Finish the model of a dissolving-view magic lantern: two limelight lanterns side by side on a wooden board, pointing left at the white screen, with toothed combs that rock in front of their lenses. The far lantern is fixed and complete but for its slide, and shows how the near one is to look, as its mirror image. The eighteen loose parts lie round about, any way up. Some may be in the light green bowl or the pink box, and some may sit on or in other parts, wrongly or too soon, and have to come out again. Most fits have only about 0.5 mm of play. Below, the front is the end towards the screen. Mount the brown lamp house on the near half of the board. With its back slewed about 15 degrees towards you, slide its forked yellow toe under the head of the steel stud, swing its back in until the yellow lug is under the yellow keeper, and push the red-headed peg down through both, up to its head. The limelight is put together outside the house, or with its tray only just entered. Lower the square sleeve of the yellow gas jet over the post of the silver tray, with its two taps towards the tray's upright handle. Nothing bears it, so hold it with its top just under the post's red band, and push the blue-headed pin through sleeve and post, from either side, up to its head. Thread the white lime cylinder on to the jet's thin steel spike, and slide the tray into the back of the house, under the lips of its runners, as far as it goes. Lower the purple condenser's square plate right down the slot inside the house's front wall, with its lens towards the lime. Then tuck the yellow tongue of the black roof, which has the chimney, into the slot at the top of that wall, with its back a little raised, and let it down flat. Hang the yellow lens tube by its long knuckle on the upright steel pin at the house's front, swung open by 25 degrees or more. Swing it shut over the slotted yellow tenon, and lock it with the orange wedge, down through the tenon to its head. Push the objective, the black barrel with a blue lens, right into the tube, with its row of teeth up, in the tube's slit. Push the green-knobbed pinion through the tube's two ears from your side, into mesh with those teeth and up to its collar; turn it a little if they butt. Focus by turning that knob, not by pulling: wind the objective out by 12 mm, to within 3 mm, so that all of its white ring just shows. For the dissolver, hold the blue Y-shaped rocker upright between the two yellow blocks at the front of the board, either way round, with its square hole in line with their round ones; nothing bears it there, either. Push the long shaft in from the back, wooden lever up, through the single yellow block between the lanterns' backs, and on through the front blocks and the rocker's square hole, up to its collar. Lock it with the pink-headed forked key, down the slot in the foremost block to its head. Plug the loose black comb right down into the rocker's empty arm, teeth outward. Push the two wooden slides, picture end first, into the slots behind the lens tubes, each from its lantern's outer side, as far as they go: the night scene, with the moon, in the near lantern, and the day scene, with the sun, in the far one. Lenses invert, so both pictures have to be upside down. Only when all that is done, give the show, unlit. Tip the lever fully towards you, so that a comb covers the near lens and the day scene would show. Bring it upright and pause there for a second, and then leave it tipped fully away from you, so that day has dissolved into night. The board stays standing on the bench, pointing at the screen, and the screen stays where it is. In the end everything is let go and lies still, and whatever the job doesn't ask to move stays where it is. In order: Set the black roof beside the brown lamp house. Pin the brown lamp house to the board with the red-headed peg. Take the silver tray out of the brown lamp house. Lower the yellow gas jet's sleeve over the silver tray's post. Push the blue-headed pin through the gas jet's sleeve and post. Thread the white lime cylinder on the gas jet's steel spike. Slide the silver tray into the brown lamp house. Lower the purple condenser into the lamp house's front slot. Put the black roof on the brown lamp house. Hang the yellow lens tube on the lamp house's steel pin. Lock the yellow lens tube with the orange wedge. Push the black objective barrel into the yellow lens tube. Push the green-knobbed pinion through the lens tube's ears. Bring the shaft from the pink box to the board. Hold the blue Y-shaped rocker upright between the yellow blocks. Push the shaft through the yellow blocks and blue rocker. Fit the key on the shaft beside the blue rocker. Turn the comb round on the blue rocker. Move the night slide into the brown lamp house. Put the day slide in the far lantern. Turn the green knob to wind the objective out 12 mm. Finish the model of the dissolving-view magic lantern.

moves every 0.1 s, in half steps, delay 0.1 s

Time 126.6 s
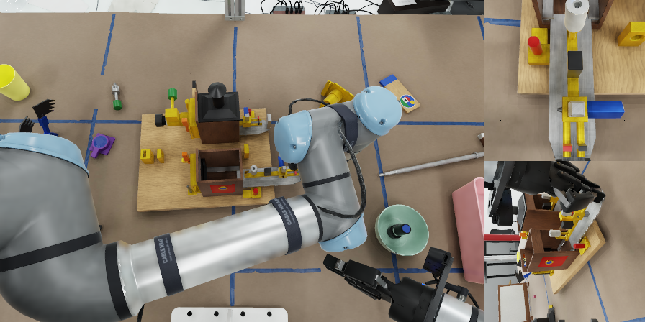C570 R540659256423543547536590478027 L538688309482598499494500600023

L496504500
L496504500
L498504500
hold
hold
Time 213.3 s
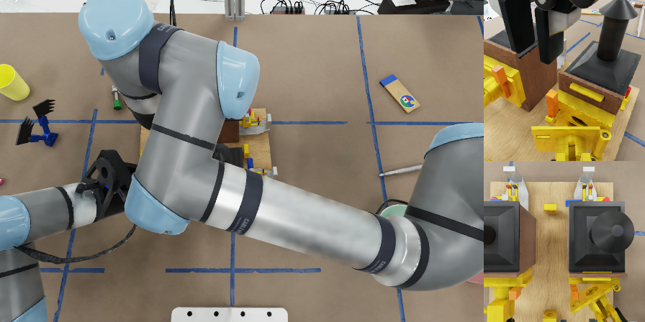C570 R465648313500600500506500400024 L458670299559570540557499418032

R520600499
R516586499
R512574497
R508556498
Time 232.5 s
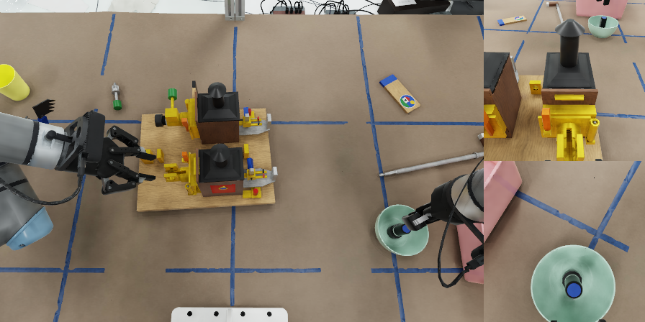C570 R592670279500600501410500456042 L453661304571570504506499400044

hold
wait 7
R504524492
R507548484
R511572475
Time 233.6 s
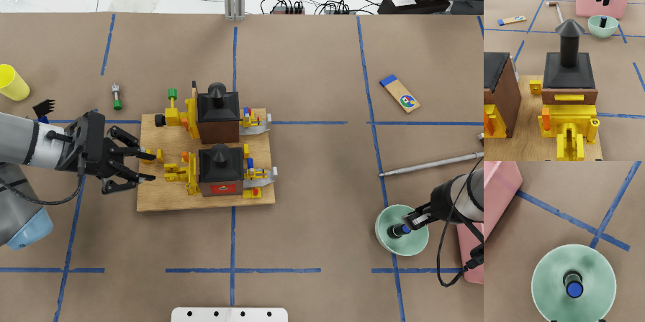C570 R592671279500600501410500455042 L453661304571570504506499400044

R516588469
R514586473498502500500
R515582477
R511570483
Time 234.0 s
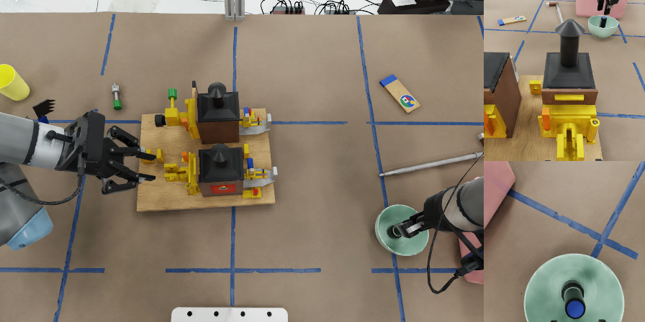C570 R593678276500600501410500455042 L453661304571570504506499400044

R507560490
R506546492
R504532496
R500522498
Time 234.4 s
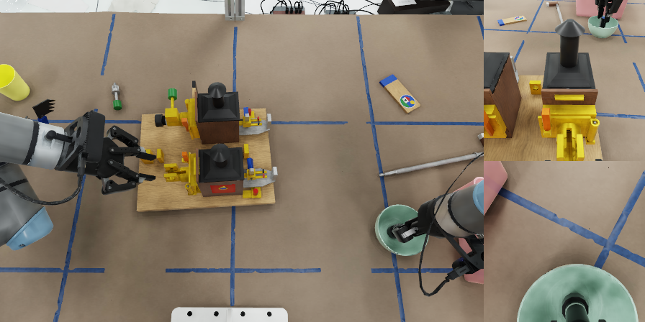C570 R595686275500600500410500456042 L453661304571570504506499400044

R500518498
R500512498
R500508498
R500506498500500500460
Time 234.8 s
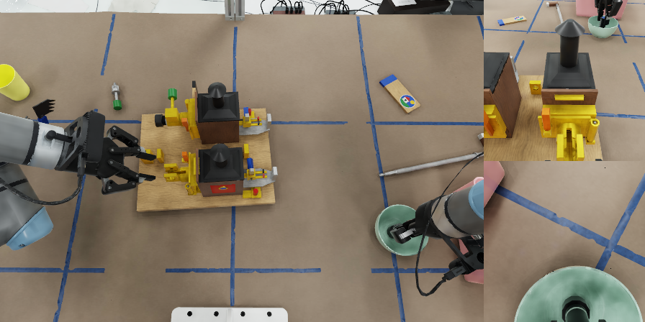C570 R595689275500600500410500456042 L453661304571570504506499400044

R500504498500500500460
R500504498500500500460
hold
R500502500500500500470
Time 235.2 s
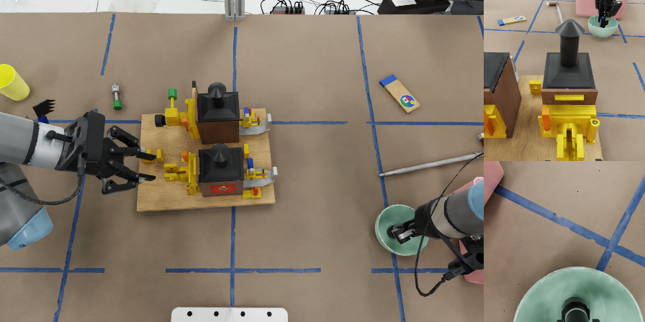C570 R595690274500600500410500456028 L453661304571570504506499400044

R500502500500500500475
R500502500500500500475
R500476500500500500475 L489466489500508494500
R500452498 L480430475499518490500
R500426498 L470394464501524484506
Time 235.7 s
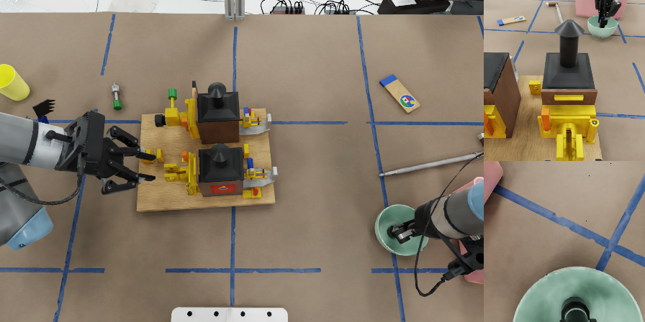C570 R594689274500600500410500456025 L452660303572570503505499400044

R502408498 L461372456503528482506
R500402500 L457362452503530480506
R496402500500500502490 L455358451503530478506
R454410505505490514490 L461378456503526480500
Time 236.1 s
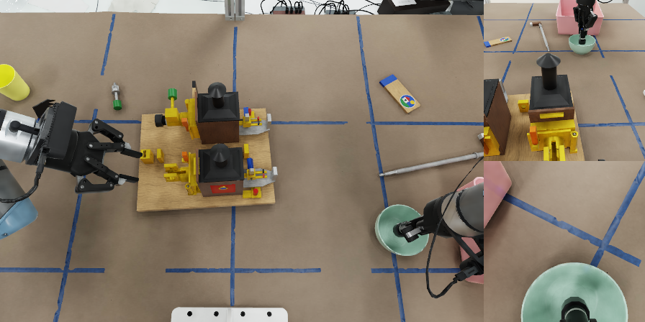C570 R594680274500600500410500456025 L448646299577564495494500400050

R416418509507482524490 L468398464503522484500
R375428516512472535490 L478430475501516488500
R345434519513466543490 L485458485502510492500
R329438520515462549490 L491476490502506496500
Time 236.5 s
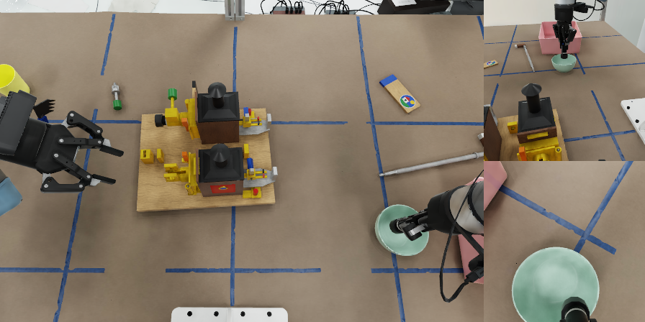C570 R588671275494600502412495452025 L445634295580559489485501401050

R323442521517462551490 L496488496
R319446521519460553490 L500494498
R317446521521460553490
R315444521525462553490
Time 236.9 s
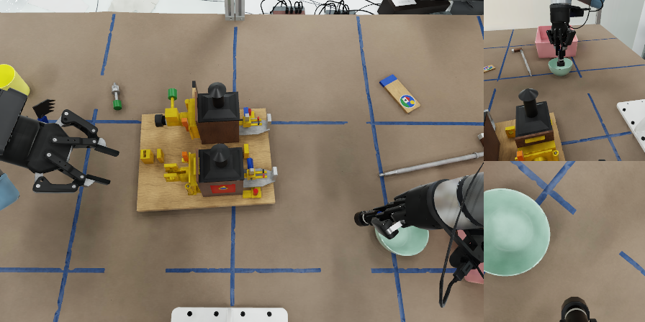C570 R565663278470595506425481437025 L444631294581558487483502401050

R315444521527462552490
R315444521529464550490
R315444521529466548490
R315444521531468548490
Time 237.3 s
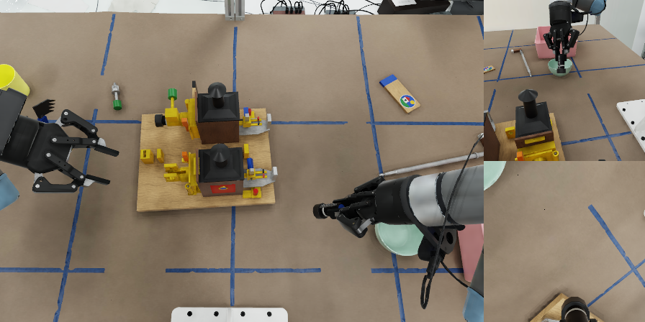C570 R545658280451587509439474425025 L444631293581558487483502402050

R315444521533470548490
R315444521535470548490
R317444523537472548490
R317444523541474550490
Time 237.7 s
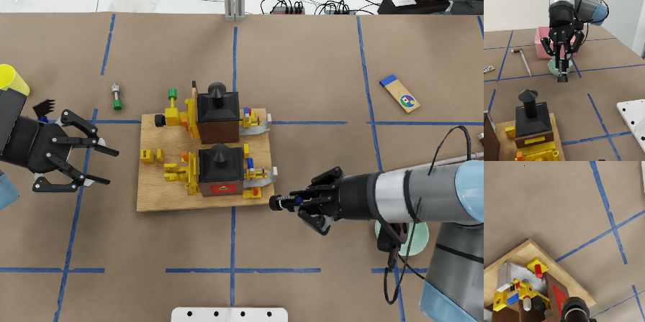C570 R520650283431572512458474413025 L444631293581558487483502402050

R317444523543476549490
R317442521543478549490
R317442521545480549490
R319442521545480547490
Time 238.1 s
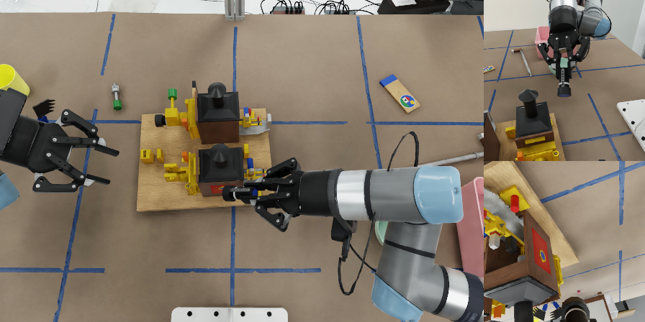C570 R498644286417553515472483406025 L444631294581558487483502402050

R319442521545482547490
R345450517539486542490
R371458514532488534490
R412472509523492523490
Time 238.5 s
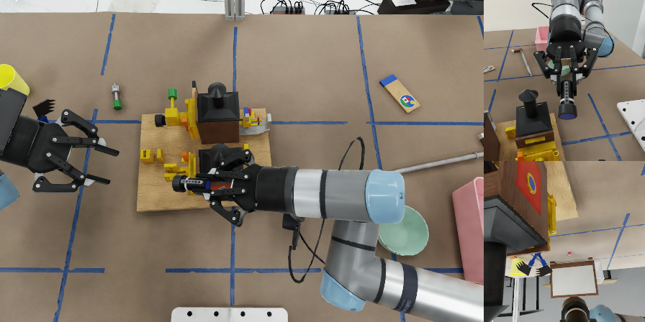C570 R476638289407533516481496402025 L444631294581558487483502402050

R446482505515496513490
R472490504508498508490
R486494503
R494496502
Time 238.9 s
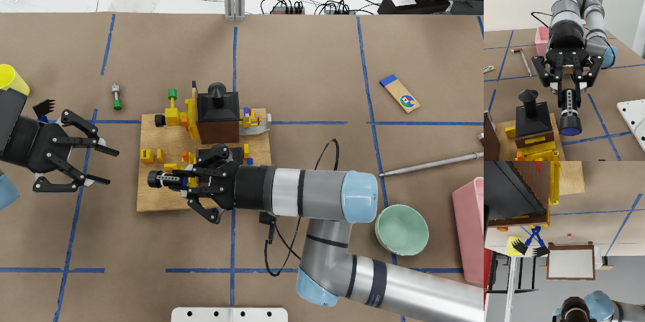C570 R468635290405525516484502401025 L444631294581558487483502402050

hold
hold
hold
hold
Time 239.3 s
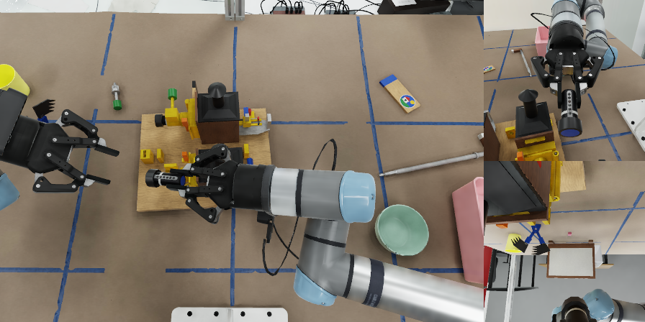C570 R468635290404524516484502401025 L444631293581558487483502402050

hold
L522506497
L546512491
L566520490
L579524487500500502500
L573524488
L562524490
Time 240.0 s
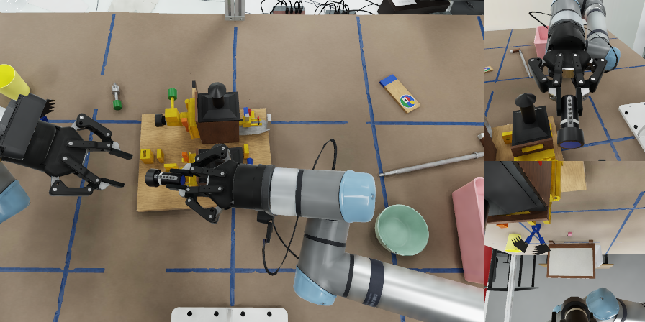C570 R468635290404524516484502401025 L450634292581558487483502402050

L550522491
L542522493
L532518496
L524516497
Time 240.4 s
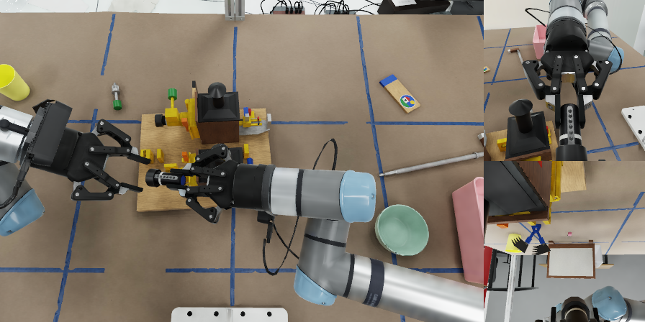C570 R468635290404524516484502401025 L457636291580558487483502402050

L516512499
L512510499
L508506500
L506504500
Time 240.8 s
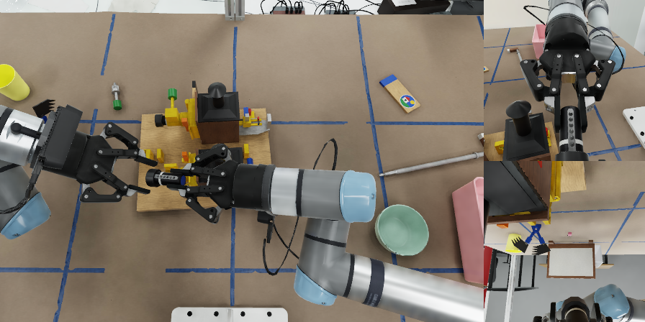C570 R468635290404524516484502401025 L459638291580558487483502402050

L504504500500500500460
L502502502500500500460
L500502502500500500460
hold
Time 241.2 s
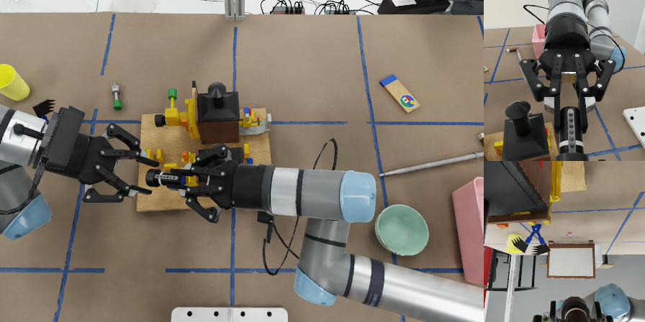C570 R468635290404524516484502401025 L460638291580558487483502402043

L500500500500500500464
L500500500500500500468
L500500500500500500468
R500500500500500500522 L500500500500500500468
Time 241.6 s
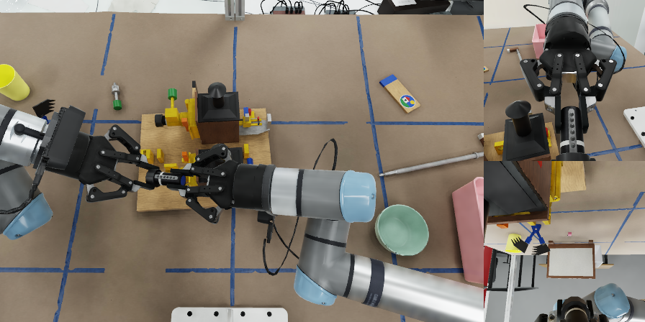C570 R468635290404524516484502401025 L460638291580558487483502402032

R500500500500500500522
R500500498500500500522
R500500500500500500522
R500500500500500500518
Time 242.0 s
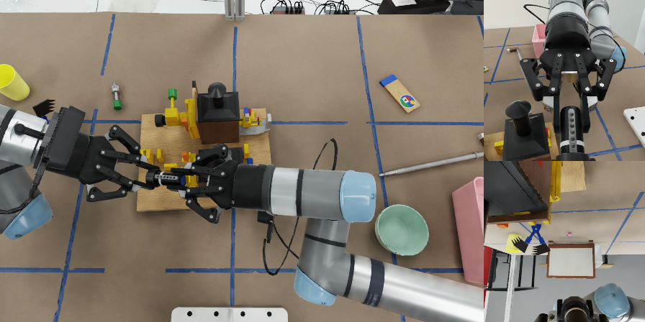C570 R468635290404524516484502401035 L460638291580558487483502402032

hold
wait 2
R526494494
R550488491
R567488486508498496500
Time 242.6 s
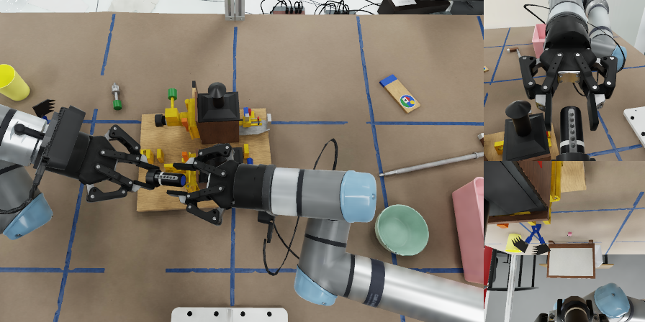C570 R468635290404524516484502401046 L460638291580558487483502402032

R575490487516496493500
R560510490545490479500 L475536512500494508490
R542530491570486470500 L451574525499488514490
R526546494590480461500 L416598541499478524490
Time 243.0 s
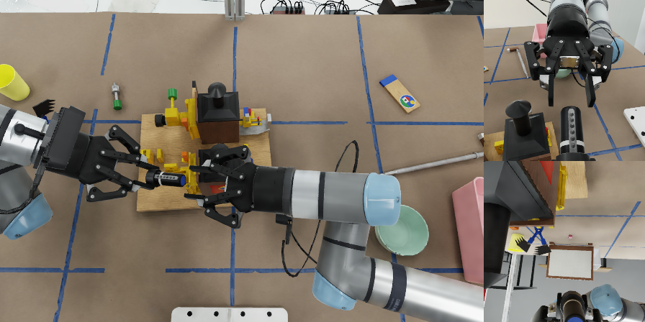C570 R476634288405526517486510402046 L459639291580559487483502401032

R514556495604478456500 L389612555498472532490
R510562495611474449500 L387624555498470532490
R506564496615472447500 L393634553500472530490
R506566496615468443500 L407646548500474526490
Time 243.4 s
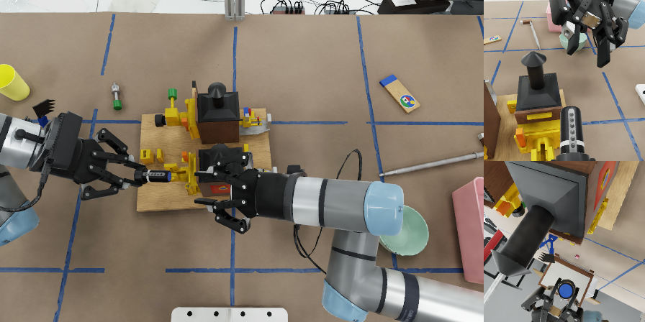C570 R478640288409535521499551414046 L449652297574567495493500400032

R506566496613466441500 L418658541501478522490
R506568496613462439500 L454636529501484516490
R506570496610460437500 L485610521501488512490
R506570496608456435500 L501572514500492508490
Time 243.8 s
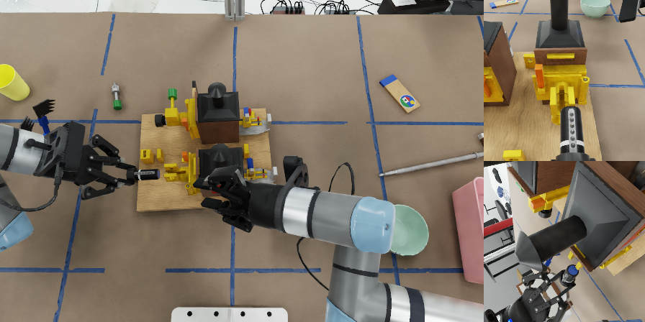C570 R479647287414543528522579443046 L440667302568574501502500400032

R506572496606454431500 L508542508
R506570496604452430500 L506522504
R504568496602450430500 L502512502
R504564496598448428500 L500506502
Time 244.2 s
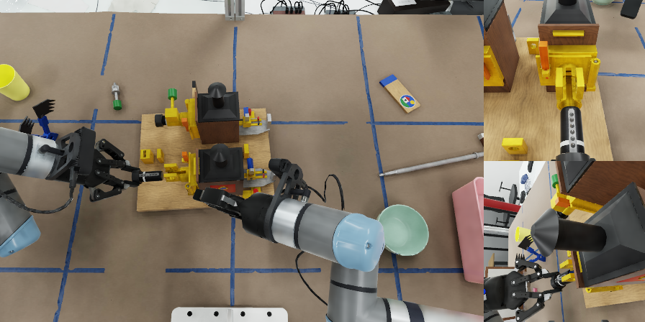C570 R480656287423553535555583494046 L439676303565576503505500400032

R502562496596446426500
R504564496592444424500
R504564496589442420500
R504562496584446425500
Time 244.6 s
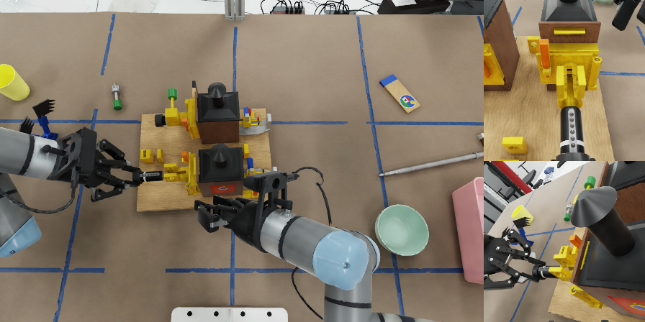C570 R480663286430559541572561534046 L440676303565576504505500400032

R504560496578448427500
R504550498565456440500
R504542498553464449500
R502530500536474464500
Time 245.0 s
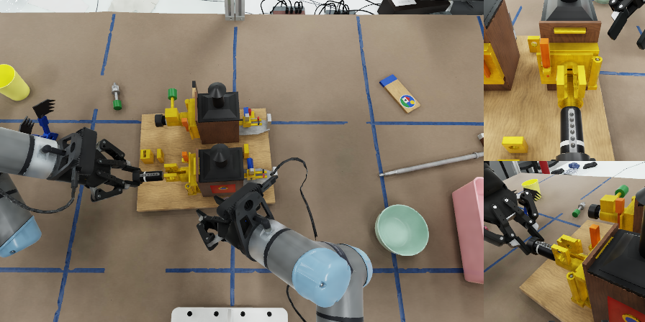C570 R480670286440564549572517567046 L439676303565576504505500400032

R502520500523484477500
R500512500511492487500
R500508500506496494500
R500506500
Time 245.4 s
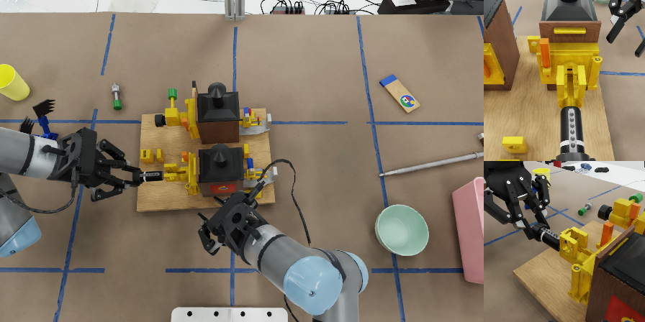C570 R481673286443564551567500574046 L439676303565576504505500400032

R500504500
hold
hold
hold
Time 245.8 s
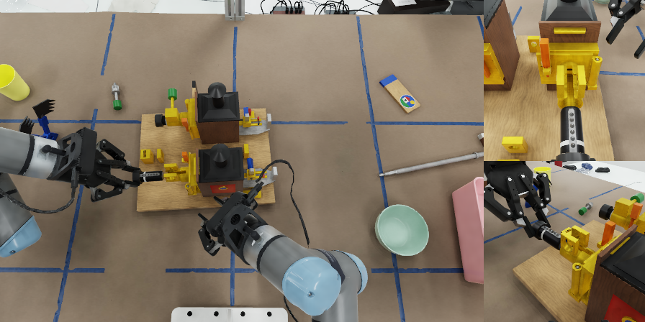C570 R481674286444565552567499574046 L439676303565576504505500400032

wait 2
L504500500
L508502500
L508502500
L512502499
L512504499
L512504499
L510504499
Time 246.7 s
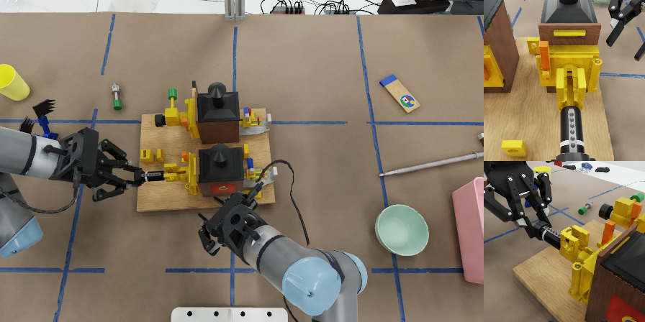C570 R481674286444565552567499574046 L441676303565576504505500400032

L510504499
L510504499
L508504500
L508504502
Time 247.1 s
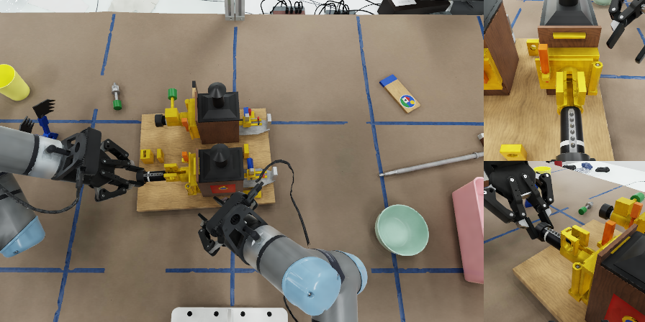C570 R481674286444565552567499574046 L442676303565576504505500400032

L508504502
L508504502
L508502500
L506502500
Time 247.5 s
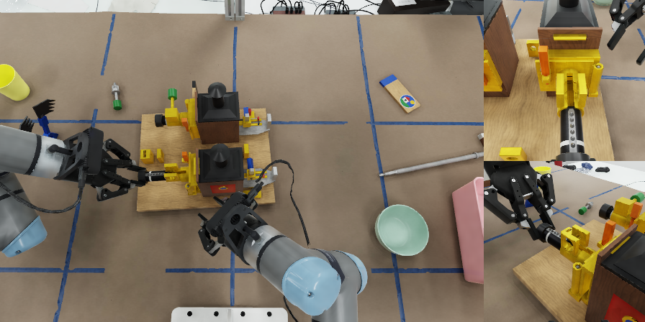C570 R481674286444565552567499574046 L443676303565576504505500400032

L508502500
L508502500
L510502499
L510502499
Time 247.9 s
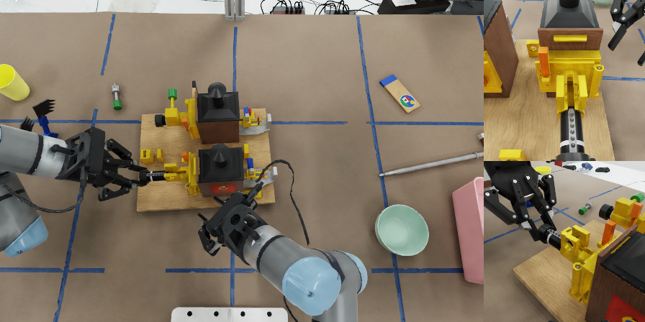C570 R481674286444565552567499574046 L443676304565576504505500400032

L508502500
L506502500
L504502500
hold
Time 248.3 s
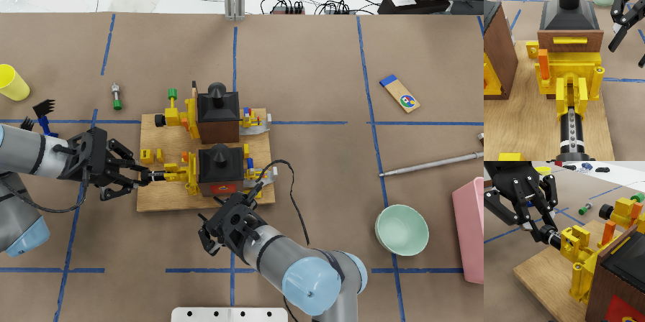C570 R481674286444565552567499574046 L444676304565576504505500400032

hold
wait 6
L506500500
L514500501
L516500501
